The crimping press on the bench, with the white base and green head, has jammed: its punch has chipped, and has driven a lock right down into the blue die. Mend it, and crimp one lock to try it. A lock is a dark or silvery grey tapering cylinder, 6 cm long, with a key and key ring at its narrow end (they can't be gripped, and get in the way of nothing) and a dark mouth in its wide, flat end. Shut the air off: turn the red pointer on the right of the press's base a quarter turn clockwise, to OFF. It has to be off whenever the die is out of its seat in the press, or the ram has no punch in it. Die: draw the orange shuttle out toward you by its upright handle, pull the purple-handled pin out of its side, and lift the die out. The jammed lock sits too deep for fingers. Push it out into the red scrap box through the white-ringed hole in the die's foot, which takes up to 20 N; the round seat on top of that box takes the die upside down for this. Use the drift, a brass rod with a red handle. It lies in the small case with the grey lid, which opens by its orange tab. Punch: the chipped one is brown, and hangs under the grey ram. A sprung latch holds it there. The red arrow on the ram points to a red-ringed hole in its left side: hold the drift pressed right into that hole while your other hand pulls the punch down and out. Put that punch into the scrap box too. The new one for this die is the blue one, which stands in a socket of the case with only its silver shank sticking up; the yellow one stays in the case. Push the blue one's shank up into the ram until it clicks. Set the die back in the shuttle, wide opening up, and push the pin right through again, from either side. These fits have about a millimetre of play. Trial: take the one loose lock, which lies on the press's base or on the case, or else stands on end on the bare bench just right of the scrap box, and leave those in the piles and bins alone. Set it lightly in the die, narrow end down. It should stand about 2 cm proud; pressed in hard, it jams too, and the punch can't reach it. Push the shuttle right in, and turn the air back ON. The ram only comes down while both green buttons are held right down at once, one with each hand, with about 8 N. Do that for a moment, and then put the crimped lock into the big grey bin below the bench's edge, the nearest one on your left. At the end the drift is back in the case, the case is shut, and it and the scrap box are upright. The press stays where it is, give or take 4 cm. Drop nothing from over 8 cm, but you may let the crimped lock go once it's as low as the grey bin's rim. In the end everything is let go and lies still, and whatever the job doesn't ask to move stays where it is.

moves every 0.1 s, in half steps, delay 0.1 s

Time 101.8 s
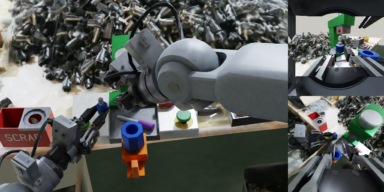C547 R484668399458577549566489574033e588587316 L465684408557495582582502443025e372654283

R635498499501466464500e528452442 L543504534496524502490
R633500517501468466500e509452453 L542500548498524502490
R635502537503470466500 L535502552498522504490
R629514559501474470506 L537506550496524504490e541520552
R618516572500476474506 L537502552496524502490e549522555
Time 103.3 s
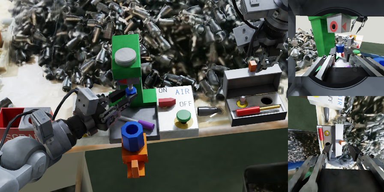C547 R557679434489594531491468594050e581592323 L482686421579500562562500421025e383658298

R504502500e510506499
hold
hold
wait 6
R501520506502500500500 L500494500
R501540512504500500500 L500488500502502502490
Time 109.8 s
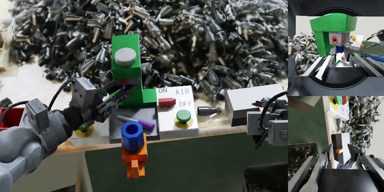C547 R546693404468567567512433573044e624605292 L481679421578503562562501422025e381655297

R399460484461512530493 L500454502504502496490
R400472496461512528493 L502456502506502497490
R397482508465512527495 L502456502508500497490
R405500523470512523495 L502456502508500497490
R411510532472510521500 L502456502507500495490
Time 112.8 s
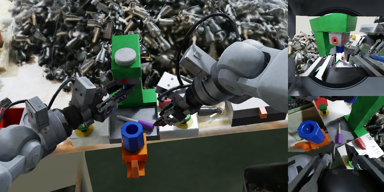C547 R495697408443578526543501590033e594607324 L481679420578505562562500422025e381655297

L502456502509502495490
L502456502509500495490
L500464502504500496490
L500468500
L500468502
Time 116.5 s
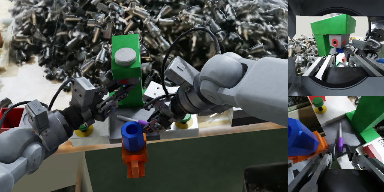C547 R487708412443578527544501590033e585611330 L481677421579498562562502421025e381656297

R500500500500500500467 L498510500498500502522
R500500500500500500479 L498508500498500502519
R500500500500500500485 L500488500502500500506
R500500500500500500485 L500484500
R500500500500500500485 L500484502
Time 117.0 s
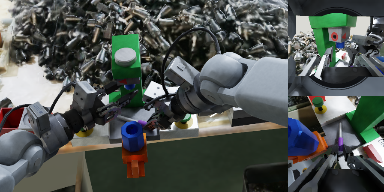C547 R487708412443578527544501590015e586611329 L481681421579501562562502421045e381657296

L500484502
R511480493 L485484491
R523460488 L470484477
R536448485500498500490 L453486461
R538454480500494500490 L451490447500500500500
R557468471500484500490 L459496422491492507489
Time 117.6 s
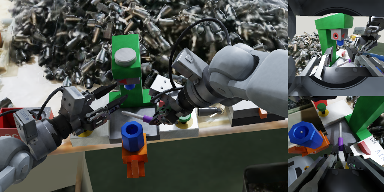C547 R493699409442578525542502591015e591607325 L472681414578502563563502422045e375654287

R574476465500476502490 L473498401483486512489
R582488462502470504490 L502492378480486516477e450474395
R577492455502466504490 L512494373478484518483e460480398
R558512441502462504490 L521498369476482518479
R537524433502458504490 L525504370476482518487
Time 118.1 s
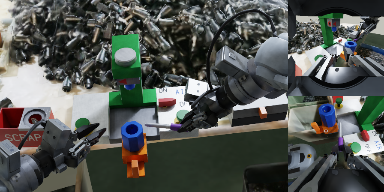C547 R510696396435575507512501599016e601606319 L464687387561530573577498437018e364649267

R517540445500470502490 L544512394480486516489
R509548473500486502490e512538505 L556522421483488514495
R505530488498494500490e512530503 L563532446487492511493
R500508496 L564536464489492509500e522536564
R498494504 L555538475489492507500e526540565
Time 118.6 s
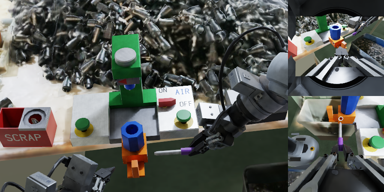C547 R513704388434575496497502600015e604611319 L474697369544550574586500449000e365649267

L550528481491496505500
L535518487496496504500
L525510490498498502500
L515502495
L506494499
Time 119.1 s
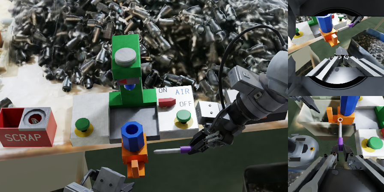C547 R513703388434575496497502600015e604611319 L482703366540556573587501451000e369655278

L502492500
L502492500
L502492500
L502492500
L502492500
L502494502
L500494502
L500496502
L500496502
L500496502
L500496502
L500496502
hold
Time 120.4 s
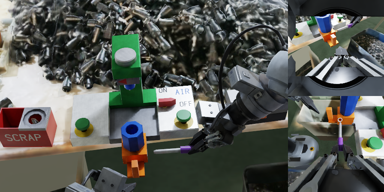C547 R513703388434575496497502600015e604611319 L482702366541555573587500451000e370655278

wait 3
R494502501502500502490
R488502501
R484504496500498502490
R482504498500496504490
R488502501
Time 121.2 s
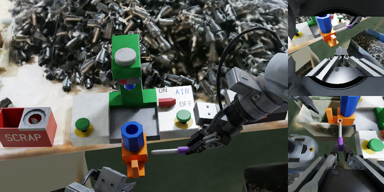C547 R510704388433574496496501600015e604612319 L482702366541555573587500451000e369655278

hold
R498496502
R496496500
R496496500
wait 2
R492498499
R490498499
R486498501500502498490
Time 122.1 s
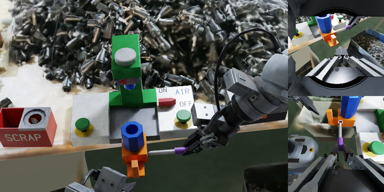C547 R509704388432573496495501600015e603612320 L482702366541555573587500451000e369655278

R486500501
R482496496
R482498498
R472498499
R464500499
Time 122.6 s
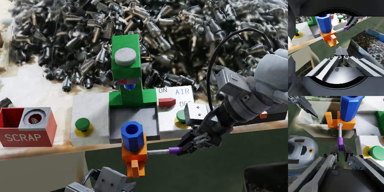C547 R505704388433574497496501600015e601612321 L482702366541555573587500451000e369655278

R460500496
R462500496
R464500497e489512511
R464502497e489514511
R470502497
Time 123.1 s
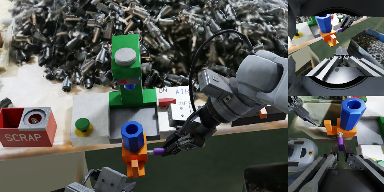C547 R495704388433574497497501600016e597612324 L482702366541555573587500451000e369655278

R478500498
R488502499
R494502499
R496500500
R496500498
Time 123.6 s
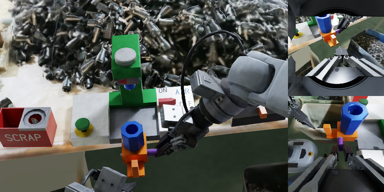C547 R493704388433574497496501600016e596613325 L482702366541555573587500451000e369655278

R494500497
R496500498
R496500498
R496500498
R496500498
R496500498
R496500500
R496500500
R496500498
R496500498
R496500500
R496500500500500500515
R496500498500500500515
R496500498500500500512
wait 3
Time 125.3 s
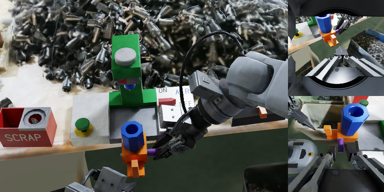C547 R492704387433574497496501600029e596612324 L482702366541555573587500451000e369655278

hold
R520482502
R538460504
R558450522505500488500
R569454535510500477500
R575454555515502465507
R582458566520502458507e476452494
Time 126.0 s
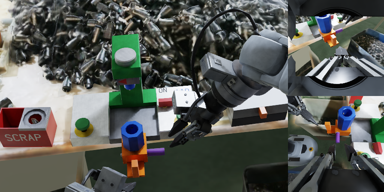C547 R506694393444583501496497600031e596605322 L482702366541555573587500451000e369655278

R575470574520502456507e466462501
R567480575520504458500
R553502573518502460500
R547522573516502463500
R534532564513502469500
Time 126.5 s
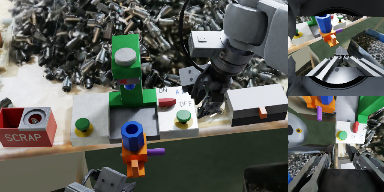C547 R521692411478596517493482598037e585597324 L482702366541555573587500451000e369655278

R529534555511502473500
R520524540508502481500
R517516530507502487500e483514512
R514508517505502492500e495512506
R501504506
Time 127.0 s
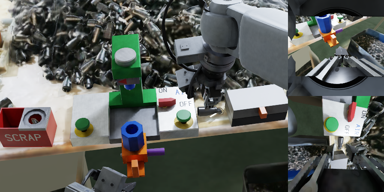C547 R526698419493597523492477597037e576598328 L482702366541555573587500451000e369655278

R502498504
R502498504
R504500504
R504500502
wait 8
R497528510
R496556520
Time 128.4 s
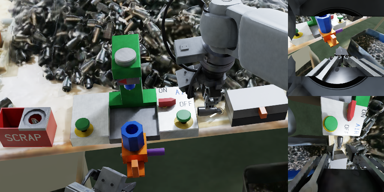C547 R526699421493597524492476597037e575601329 L482702366541555573587500451000e369655278

R496562518
R498550516498502500500
R501538514
R501534510e501530510
R499518506e506520505
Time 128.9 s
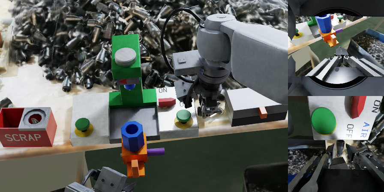C547 R525712424494597523492477597037e572608332 L482702366541555573587500451000e369655278

R498504502
hold
hold
hold
R500502498500500500463
R500502498500500500463
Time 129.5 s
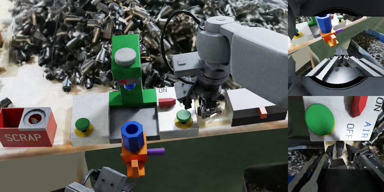C547 R525712424493597523493477597026e573609333 L482702366541555573587500451000e369655278

R500500500500500500474
R500500500500500500475
R500500500500500500475
R500472498
R500442496
R500420498
R500420498502500502490
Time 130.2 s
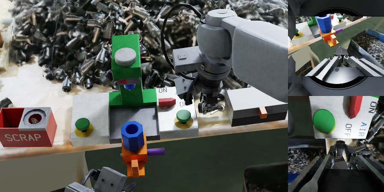C547 R526704423494597522493477597026e577607330 L482702366541555573587500451000e369655278

R490422481504506524490e569476468
R479420468506510545490e619490453
R474426453506512559490
R459432444508512567490
R456440439505512569490
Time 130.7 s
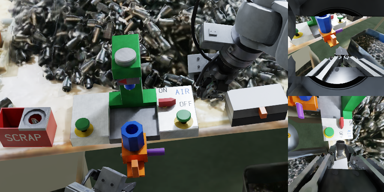C547 R523687418464589529510473596026e596605321 L482702366541555573587500451000e369655278

R447444441506512567490
R431456441506512567490
R421462442508512567490
R411476445504510561490
R404482451503510555490e524578484
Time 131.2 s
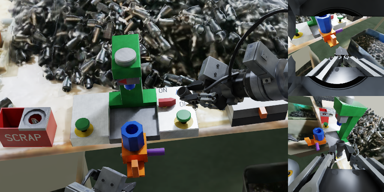C547 R506674405423547543540483590026e621624306 L482702366541555573587500451000e369655278

R402484456505510553490e508580499
R404486457505510555490
R417490462502508546490
R425496465500504538490
R446492477501504528490
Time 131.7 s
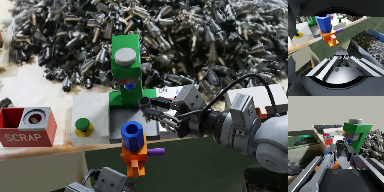C547 R485670397415508552552498585026e621639307 L482702366541555573587500451000e369655278

R462498482500502518490
R483492492501502510490e493524505
R492496495e498514500
R498494500
R500494500
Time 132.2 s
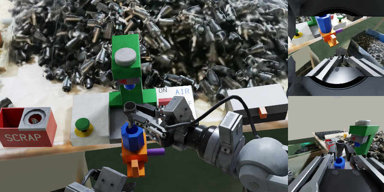C547 R480670395415502553553503585026e619644309 L482702366541555573587500451000e369655278

R498494500
R498494500
R498494500
R498494500
R498494500
R498494500
R498496500
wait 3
R498504498
R497512494500500496490
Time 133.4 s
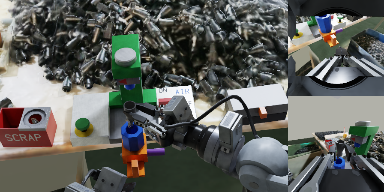C547 R480669395415501553553503585026e619645309 L482702366541555573587500451000e369655278

R497522494
R499528494
R500532498
R502536502
R504534502
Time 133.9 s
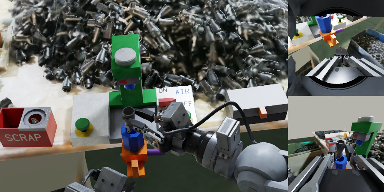C547 R479674394415502553553501585026e618646310 L482702366541555573587500451000e369655278

R504532502
R504528502
R502526500
R502524502e498518498
R502524502e498518498
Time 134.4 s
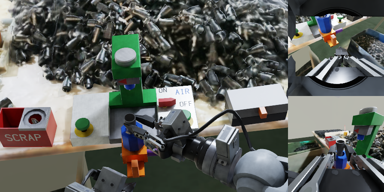C547 R479679394415502553553501585026e617648310 L482702366541555573587500451000e369655278

R502514502
R502506500
hold
R502504500
R502504500
R502504500
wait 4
R500500500502500500519
R500500500502500500519
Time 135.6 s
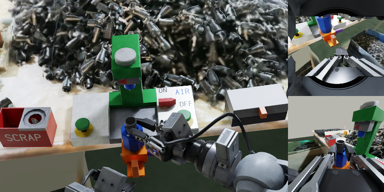C547 R479681394415502553553501585027e617650310 L482702366541555573587500451000e369655278

R500502502500500500516
R500502502500500500505
hold
hold
hold
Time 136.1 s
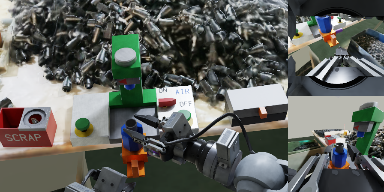C547 R480681394415502553553501585043e618649309 L482702366541555573587500451000e369655278

R522492482
R545482468
R565480472492506495494
R568480480487512491494
R568484504477522484483
R564490524472530479486e526478464
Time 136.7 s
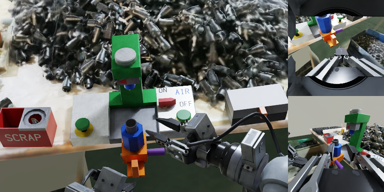C547 R496680392422515561562505578034e626644299 L482702366541555573587500451000e369655278

R557486532472530477482e512484483
R555490533470532477489
R544494540470532477486
R528500543470530477491
R509514557472530477486
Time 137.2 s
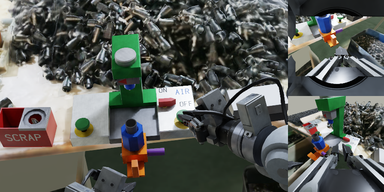C547 R510683401450550570584509554009e624638302 L482702366541555573587500451000e369655278

R496522568472532477490
R484528565474528479500
R480524562478524482500
R485520547483518486500
R491512533489514491500e444462539
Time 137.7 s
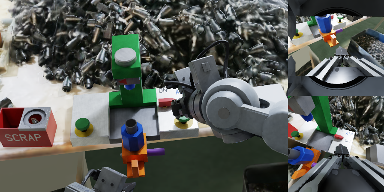C547 R507689414474571566594503534000e607634321 L482702366541555573587500451000e369655278

R500508518494508495500e472466517
R505498509
R504502500
hold
hold
